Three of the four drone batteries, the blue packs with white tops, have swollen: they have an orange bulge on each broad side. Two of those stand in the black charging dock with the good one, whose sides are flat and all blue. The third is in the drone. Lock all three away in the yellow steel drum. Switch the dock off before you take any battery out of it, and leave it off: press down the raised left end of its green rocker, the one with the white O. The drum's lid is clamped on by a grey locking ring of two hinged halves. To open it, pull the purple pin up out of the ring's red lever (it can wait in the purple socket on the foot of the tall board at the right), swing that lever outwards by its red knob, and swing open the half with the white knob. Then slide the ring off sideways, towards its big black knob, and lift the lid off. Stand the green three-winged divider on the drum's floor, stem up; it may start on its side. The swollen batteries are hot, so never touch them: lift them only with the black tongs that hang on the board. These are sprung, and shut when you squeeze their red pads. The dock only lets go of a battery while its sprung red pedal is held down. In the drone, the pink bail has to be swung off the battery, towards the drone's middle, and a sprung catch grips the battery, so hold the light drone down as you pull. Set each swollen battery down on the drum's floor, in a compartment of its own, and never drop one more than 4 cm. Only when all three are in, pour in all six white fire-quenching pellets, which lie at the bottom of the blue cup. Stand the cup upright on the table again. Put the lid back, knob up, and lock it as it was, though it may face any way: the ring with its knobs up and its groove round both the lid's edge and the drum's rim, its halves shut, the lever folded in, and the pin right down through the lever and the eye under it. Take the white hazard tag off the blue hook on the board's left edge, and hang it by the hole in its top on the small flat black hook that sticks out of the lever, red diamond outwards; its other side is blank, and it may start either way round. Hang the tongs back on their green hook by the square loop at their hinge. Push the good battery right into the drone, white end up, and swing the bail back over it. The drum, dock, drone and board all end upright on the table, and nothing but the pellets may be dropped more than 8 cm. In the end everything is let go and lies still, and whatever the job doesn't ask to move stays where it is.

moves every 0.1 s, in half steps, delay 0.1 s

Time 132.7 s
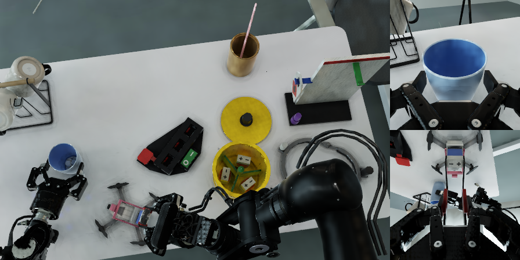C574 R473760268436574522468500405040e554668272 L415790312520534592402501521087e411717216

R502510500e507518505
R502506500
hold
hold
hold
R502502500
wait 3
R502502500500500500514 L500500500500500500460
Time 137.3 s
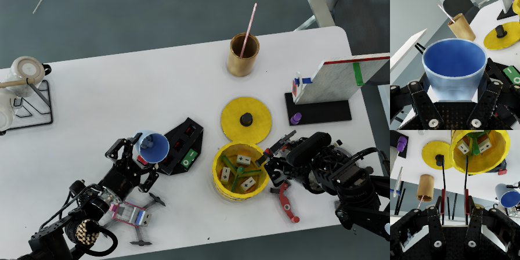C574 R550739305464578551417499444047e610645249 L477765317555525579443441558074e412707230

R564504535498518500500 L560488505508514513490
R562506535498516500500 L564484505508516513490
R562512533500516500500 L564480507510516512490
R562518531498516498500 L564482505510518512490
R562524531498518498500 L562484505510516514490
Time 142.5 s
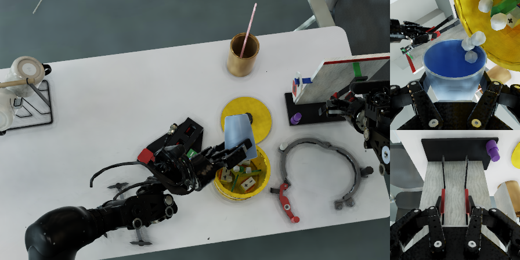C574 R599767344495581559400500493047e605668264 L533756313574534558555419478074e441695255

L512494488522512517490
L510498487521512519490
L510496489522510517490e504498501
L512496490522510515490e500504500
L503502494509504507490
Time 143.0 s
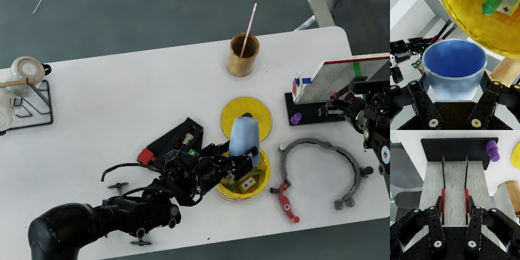C574 R599767344495581559400500493047e605668265 L536755311574534558563436456074e444691256

L501504496
hold
hold
hold
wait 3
R500500500500500500523 L495498503489496492490
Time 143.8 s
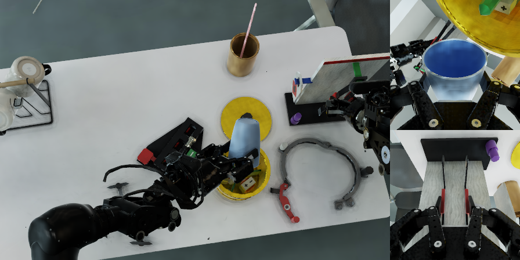C574 R599767344495581559400499493047e605668265 L536755310574534558564438454074e443692256

R500500500500500500523 L493496509478490483490
R502500500500500500514 L486494514475486478490
L484496514473486480490
R503500482 L484496514473486480490
R505500462 L484494514475486478490e476526484
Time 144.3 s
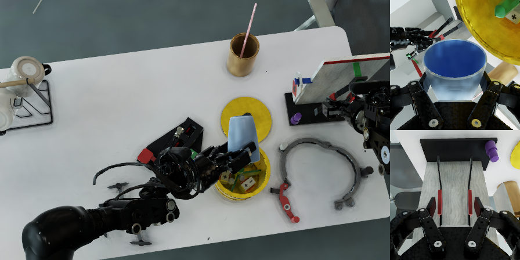C574 R599767344495581559400499492069e605668264 L535753312574534558556421475074e440694254

R509498451 L484496514473488478490e476526484
R509496451 L480502515471486478490
R498486455 L472504514475484478490
R490474460 L464506509477484477490
R472454484500498502500 L449512505479484477490
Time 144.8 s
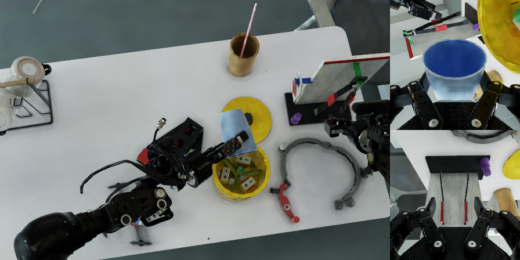C574 R599766331495581558400500492069e610663259 L531752315574533559539408502074e434699251

R461442503500496500500 L439516499483484479490
R468452512 L452516499490488486490
R462458511502496502500 L448516497488486484490
R454454510500494500500 L438516497485482478490
R449454515502494500500 L426522497483482475490
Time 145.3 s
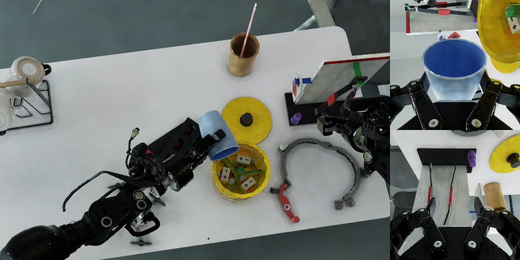C574 R590755331493582557401499489069e611656256 L518754316572527564520404518074e426704244

R452464513502494500500 L426522495483482475490
R452474509500494500500 L423524499483480477490
R448478511500494500500 L424524497483480477490
R446482512500492498500 L424522497483480477490
R446486512500492498500 L424524497483480475490
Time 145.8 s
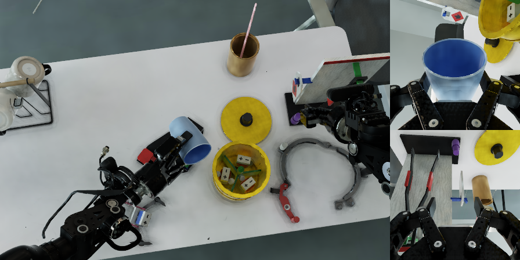C574 R578748334491582557401499485069e606652258 L501758315567522571494406534074e418709235

R448494513500494500500e479506517 L424522497483480475490e477524450
R448500513498492500500e479510519 L424524495483480477490e479524450
R452510509498492498500 L424528493481482477490
R452514511500492498500 L426528493481482477490
R452522509500492500500 L426522495485480478490
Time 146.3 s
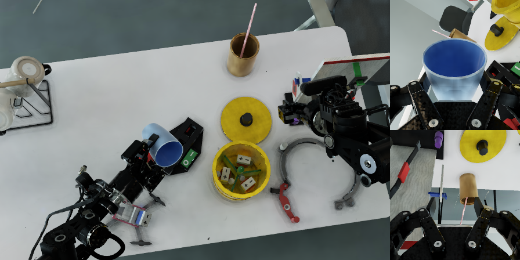C574 R565748337487582556402500478069e600654263 L482762315559518579466417545074e413713225

R452526509498492500500 L426524493483480477490
R456532508498492500500 L424524495483482477490
R461538506498490500500 L426522495483482477490e489508464
R469544506498490498500 L426522495483480479490e489508466
R471546506500490498500 L426526491483482477490
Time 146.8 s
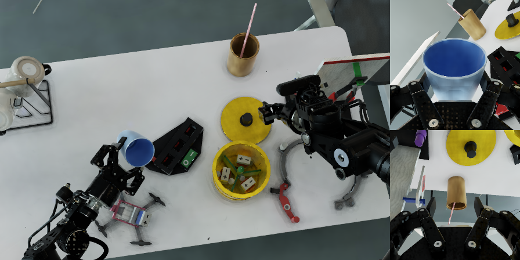C574 R554756339484583553404500471069e592659269 L464767314549518585441435548074e410714218

R473548504500490500500 L426524491483482477490
R477548503498490500500 L426520495483482477490
R479550505498490500500 L428520494485482478490
R479550503498490500500 L426520493485482480490
R484550502498490498500 L428522492483482477490
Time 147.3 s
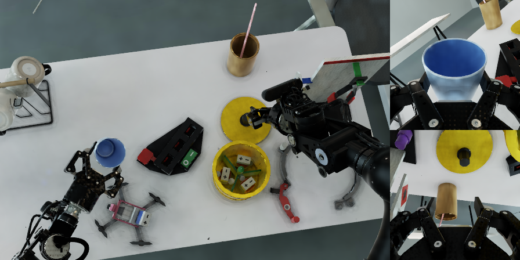C574 R548768340479583551407500462069e586668272 L446772313539521589421458545074e407714212

R485548504500490498500 L428520496483482477490
R486542502500492500500 L428520494483482477490
R488536500498492500500 L428518494485482478490
R490530503498492498500 L430520494485482480490
R492528503500494498500 L434520495484484482490
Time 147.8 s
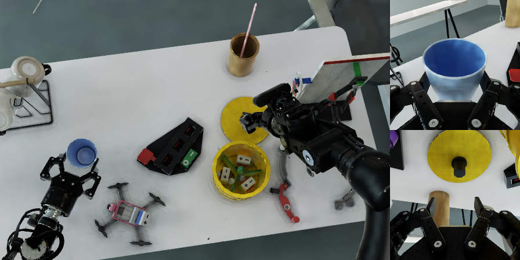C574 R544778341475584548411500455069e581677274 L429776313530527591408484535074e406714209

R492524501500494500500 L444518494488486484490
R494520501 L450518495490488486490
R496516501500496498500 L466522495491492491490
R494516499 L478524497495494495490
R496514499498496500500 L490524499497496495490
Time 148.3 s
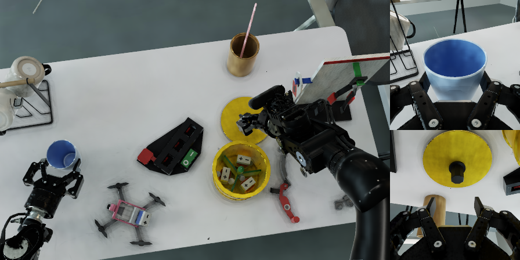C574 R542783341474584547413501451069e578682274 L417781312524532592403499526074e406714209

R496512499 L494522499
R500512502 L498518500
R498512500500498500500 L500514502
R498512500500496498500 L500514502
R496510501 L500514500
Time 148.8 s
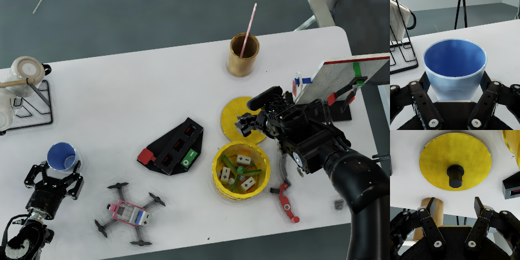C574 R541787341473584546414500449069e577685274 L416786311524533591403501525074e409718210

R496510501500496500500 L500514500
R496510499 L500514502
R500506500 L500506502
hold
hold
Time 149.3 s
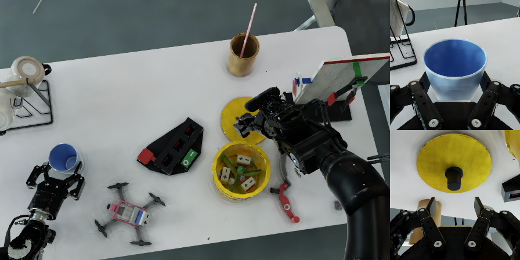C574 R540788342472584546415500448069e575688274 L416789311524533591403501525074e412720212

L496500499
hold
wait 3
R500514498500500500478
R500528498500500500478
R498530498498500500486
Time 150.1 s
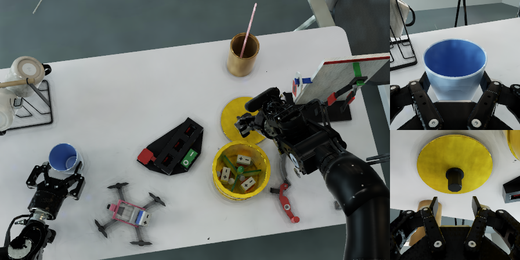C574 R540790342472585546415500448056e575689273 L416788312524533591403501525074e412720212

R498524500
R498520500
R500520498
R500516498
R500514498
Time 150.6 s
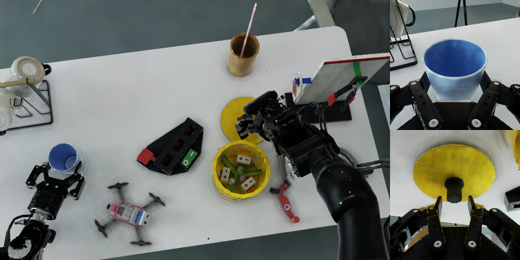C574 R540796342472585545415500448048e572696272 L416788312524533591403501525074e412720212

R500514500
R500514500
R498514498
R498514498
R500508500
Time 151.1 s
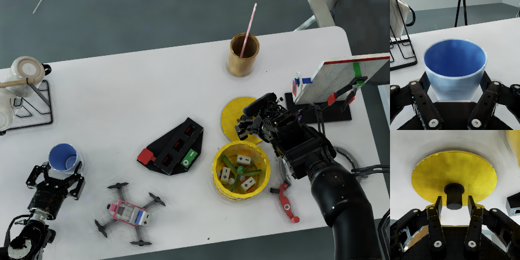C574 R540799341472585545415500448048e571700271 L416788312524533591403501525074e412720212

hold
hold
hold
hold
R500500498500500500460 L500500500500500500514
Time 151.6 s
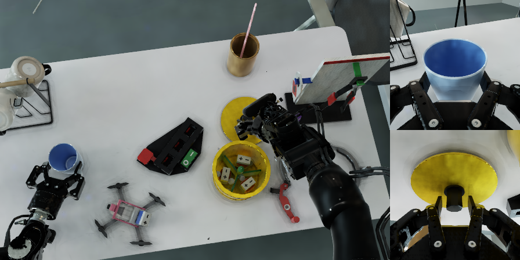C574 R540800342472585545415500448048e570701270 L416788311524533591403501525074e412720212

R500500498500500500460 L500500500500500500514
R500498502502500500465 L500500500500500500512
R499498504502500500473
R500498502500500500473
R500498502500500500473
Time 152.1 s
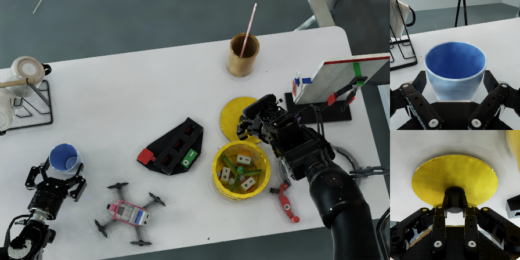C574 R540800341472585545415500447027e570701270 L416788312524533592403501525087e412720211

hold
L495488479
L488476456
R500476502 L482472441
R500452502 L481472437
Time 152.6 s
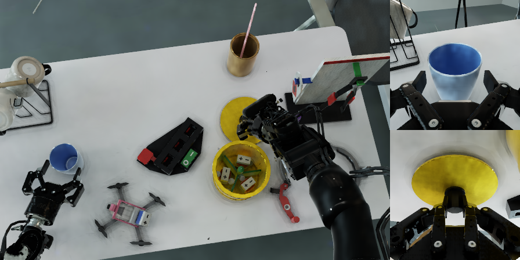C574 R540799341472585545415500447027e571699271 L415785306524532592403501524087e407716207

R503434507 L483470437497504504500
R503430505 L485470437495508505500
R495428503 L498478455492516513500
R489426506 L512488473489522519500
R491448505 L509490491494516513500
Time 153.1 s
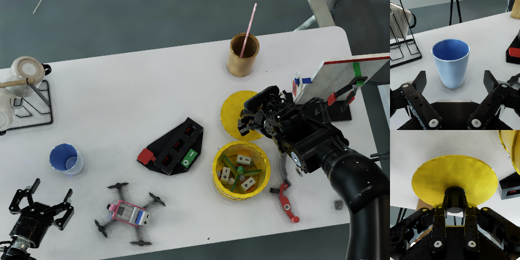C574 R539784341472585545415500447027e576683274 L413779293529538588406496533087e399705197

R483450506 L508490497496514512500
R473444502 L515494494492518513500
R465434507 L516490498492518513500
R469436506e504464499 L516490498492520515500
R467434503e503466496 L517492496492520515500
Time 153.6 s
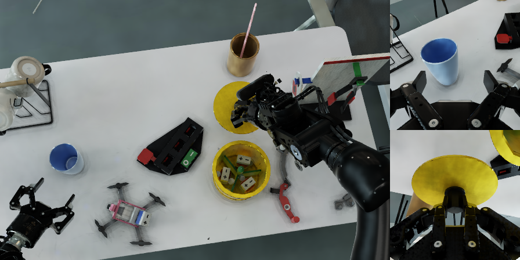C574 R533769342472585545415500447027e576672275 L416778291537548580413488548087e396698198

R469436504 L514492498494518513500
R467440489 L519492495492522515500
R465442477 L521492493492526517500
R475458478 L514490500494518513500
R482472469 L516494498494518515500
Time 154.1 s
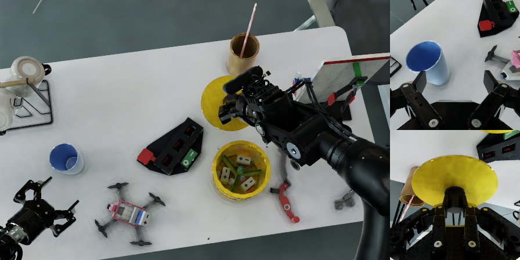C574 R525755339472585545415500447027e576663273 L421777289543560568426480564087e394692201

R485480451 L523496493489526519500
R483484439 L525492494489528521500
R493488438 L525488497491528521500
R503496438 L527492496489530521500
R509502439 L525492497489528521500
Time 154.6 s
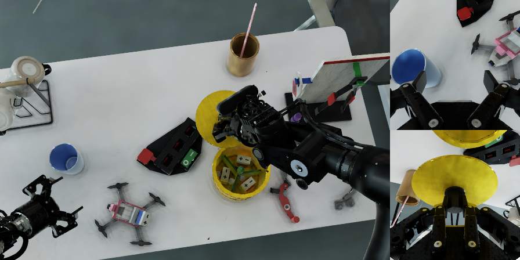C574 R522751326473585545415501447027e579656271 L426777286545574550447476582087e394688205

R515506439 L527494498491528519500
R521510440 L531496496491530519500
R522510447 L531498496489530521500
R521508454 L533496499489530521500e510480546
R517508464 L531496496489530519500e513478550
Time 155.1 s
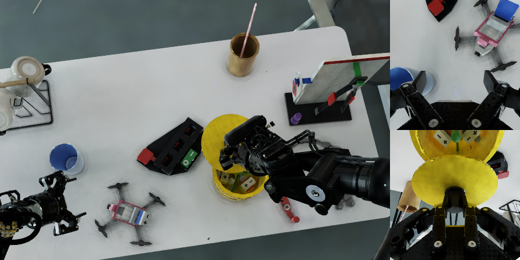C574 R526753311472585545415500447027e585654269 L431778283539587530475479595087e395685212

R517508468e499484494 L530492502493530521500
R516506474e493482493 L530496502491528521500
R509502477 L533500497489530519500
R507502481 L528498500491528519500
R508504483 L523494505493526517500
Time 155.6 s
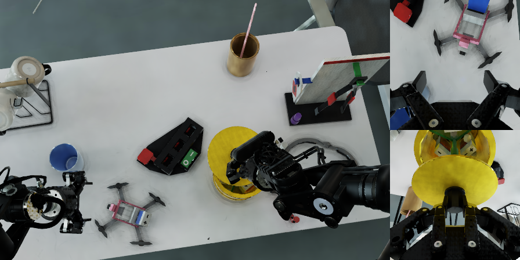C574 R529755304472585545415500447027e585651268 L437779280526596511503488599087e399681225

R508504487e490488497 L523494507496522514500
R508504489e484484496 L521496507496520514500
R504502488 L518498501494518513500e540470548
R504502486 L518498503494518511500
R506502487 L517496507496518512500
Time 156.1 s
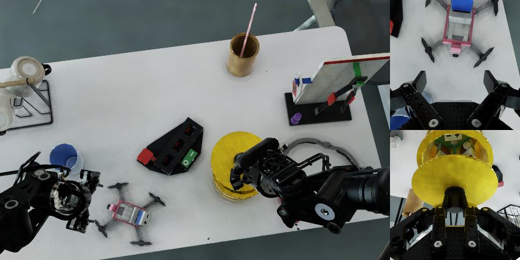C574 R531755301472585545415500447027e584649267 L441780279515599501522496598087e407673237

R506502489 L516502498494518513500
R503502494e488490498 L512500500495510507500
Re488490498 L508496503
hold
hold
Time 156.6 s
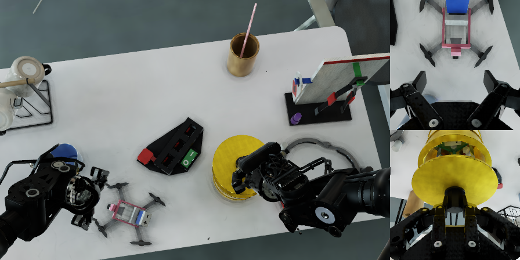C574 R532756300472585545415500448027e583648267 L443780279508600497530501595087e414670243

hold
R500502498
R503506496
R503518496
R501528496
R500528498e476512511
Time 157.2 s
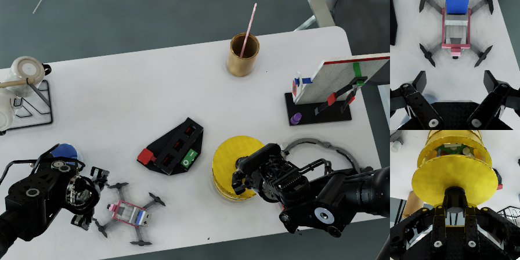C574 R532758300472585545415500447027e582649268 L443780279508600497530501595087e414670243

R502524498e477508509
R500518498
R500518500
R502516500
R502514500
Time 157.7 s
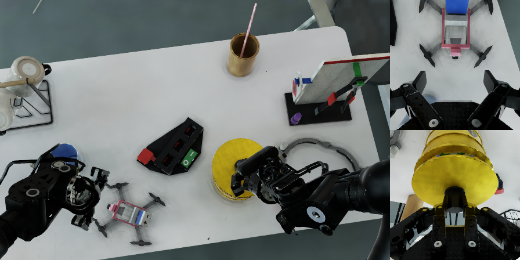C574 R532763299472585545415500447027e579652270 L443780279508600496530501595087e414670243

R500514498
R500516498
R502516498e483506504
R502514500e483504504
R500506500
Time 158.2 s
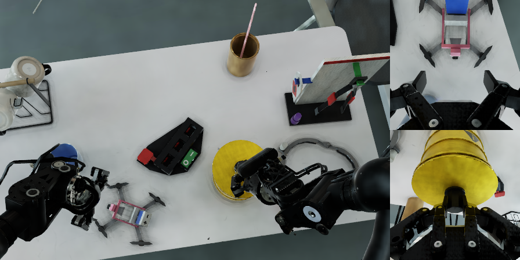C574 R532766299472585545415500447027e577654271 L443780279508600496530501595087e414670243

R500502500
hold
hold
R500502500498500500517 L500500500500500500460
R500502500500500500517 L500500500500500500460
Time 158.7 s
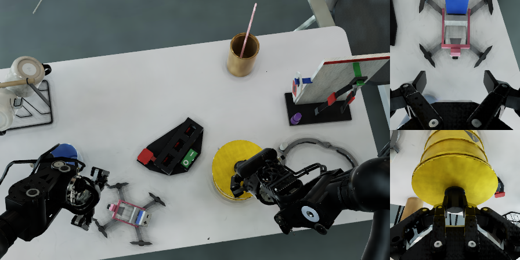C574 R532767299472585545415500447028e576655271 L443780279508600496530501595081e414670243

R500500500500500500514 L500500500500500500460
R503502496 L500500500500500500460
L500500500500500500460
L500500500500500500472
L500500500500500500491
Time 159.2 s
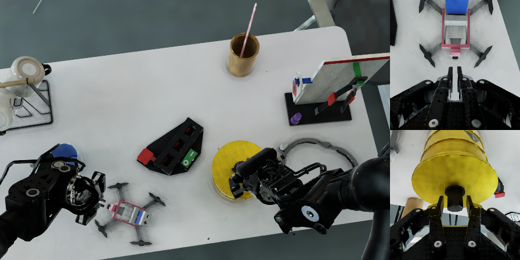C574 R532767299472585545415500447043e576654271 L443780279508600496530501595005e414670243

hold
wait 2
R500474500
R500448500
R517440507502504500500
R540446506502506500500 Le518480513
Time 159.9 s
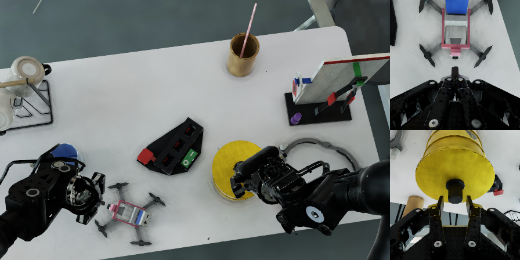C574 R533761299473585544415500448043e579650268 L443780279508600496530501595000e414670243

R558466506500510500500 L500516500e525486520
R564480507500510502500 L503526510
R568490504500510500500 L500536502
R568496504500512500500 L497540495
R566504503500512500500 L497542495e527512520
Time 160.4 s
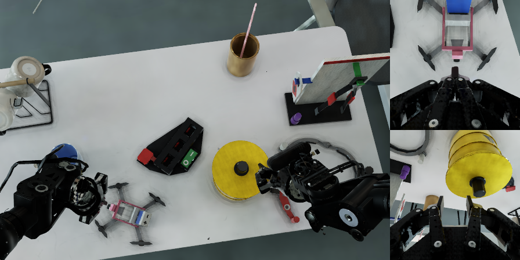C574 R549755300477586546411500455043e590643262 L443785279508600497531501595000e418671247

R566510503500512500500 L497542495e531512521
R564516503500510502500 L499532504
R566522503498510502500 L498530502
R566526505498512500500 L496522497
R564528503500512500500 L496514497
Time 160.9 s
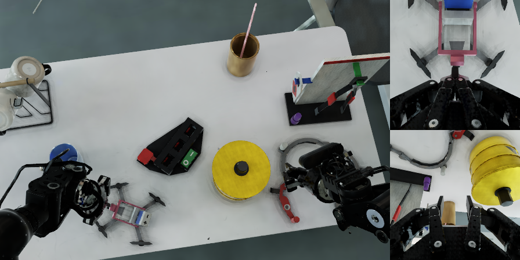C574 R566759300481586547407500463043e600645258 L444794279508600496531501595000e422675250

R564530503500512500500 L507496497e519482511
R564532503498512500500 L517484492e523468511
R564532503500512498500e531528492 L525466497
R564532503500512498500e532528490 L521460497
R566532503498512500500 L517460496
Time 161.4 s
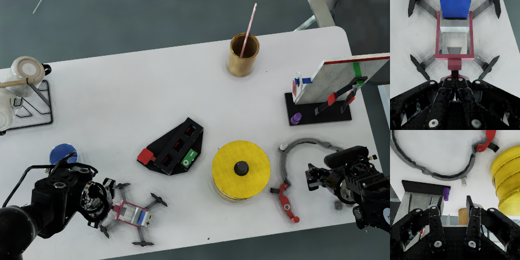C574 R582767300486587548404500472043e606651257 L448791277508600496531501595000e425671251

R566532503498510500500 L519462497
R566534501498510498500 L521464493
R566532501500512498500 L525468492e524460503
R566532501500512500500 L527472492e529462506
R566534501498510500500 L531474494
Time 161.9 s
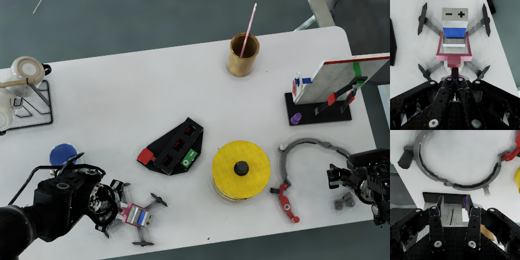C574 R598775301491587548402500482043e611657256 L455782274509600496531501595000e427663251

R562532503498510498500 L529480492
R559530500498510498500 L528486490
R550526501500508500500 L523492491
R544522500500508500500 L519498493
R536518501500506498500 L515500494
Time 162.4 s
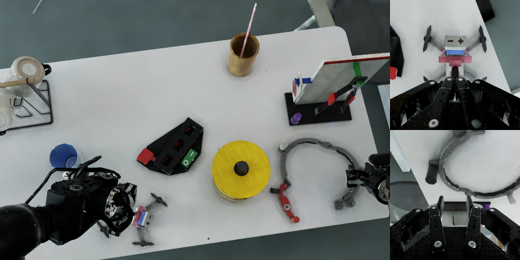C574 R613782301495588547401500490043e614664256 L463778272509600496531501595000e431659252

R530514502500504498500 L511502495e523492507
R524512501 L508504497e523492505
R520510501500504500500 L507504497
R516508500 L507504497
R512508502 L504504499
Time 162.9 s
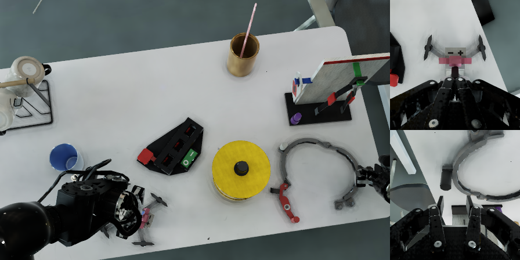C574 R619786301497588548400500494043e615668256 L468778270509600496531501595000e435659253

R512508502 L504504499
R512508502498502500500 L505506497
R512506502 L500506498
R512506502500502500500 L494504499
R508504501 L492502501
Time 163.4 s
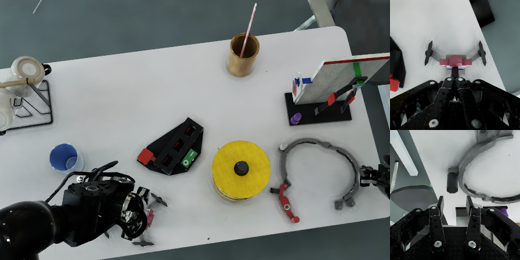C574 R623787302498588547400500496043e615669256 L470778270509600496532501595000e436660254

L492502501
L492502501
L492502503
L494500501
L498500502
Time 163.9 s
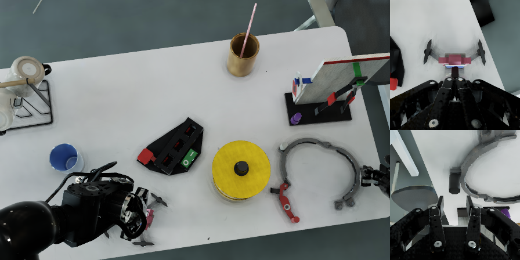C574 R623787302498588547400500496043e615670256 L470779269508600496531501595000e436659254

hold
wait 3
R500514500 L498494502
R500526502 L493486503
R500528500 L492482501
R500526498 L492482501
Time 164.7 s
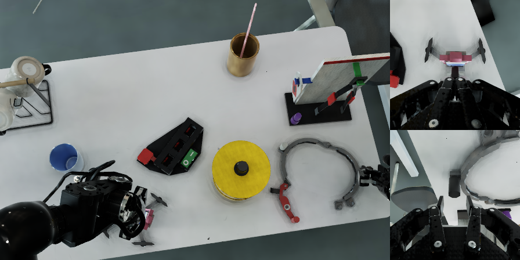C574 R623791302498588547400500496043e615673257 L469777270508600496530501595000e436658253

R500522498 L494480501
R500518500 L493476503
R500514500 L494474501
R500512500 L494474501
R500508500 L496482499
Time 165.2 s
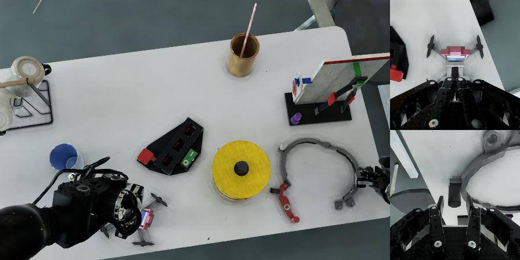C574 R623796302498588547400500496043e614678258 L467772270508600496531501595000e435653251

R500506502 L498484502e511480495
R500506502 L498484500e513478494
R500506500 L500484502
R500504500 L498488500
R500506502 L498488498
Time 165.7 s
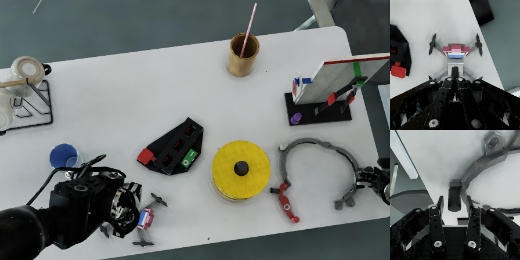C574 R623797302498588547400500496043e613679259 L467768271508600497531501595000e436649249

R500508502 L498486500
R500508500 L498486500
R500504500 L498492500e509488495
Le510492499
hold
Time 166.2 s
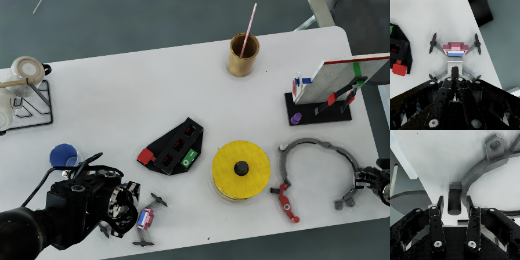C574 R623799302498589547400500496043e613681259 L466765271509600496530501595000e436647248

hold
hold
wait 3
R500500500500498498460 L501500504504514501536
R500500500500498498460 L505498511508526499536
R500500500500500500471 L506496513508530499525
